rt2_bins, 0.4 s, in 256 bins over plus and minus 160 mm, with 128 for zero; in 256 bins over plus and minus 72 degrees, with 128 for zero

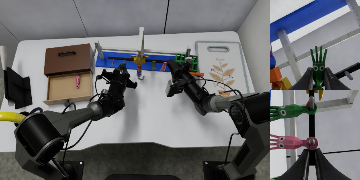R 418 -120 157, 83 55 -7, 14 -8 99, 8. L 402 82 147, 91 -4 -42, 23 88 41, 15. Camera 3 -5 844, 40 4 -92, 0 -100 -4

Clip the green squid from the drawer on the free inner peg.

0 128 128 128 128 128 128 255 136 127 127 128 128 128 255
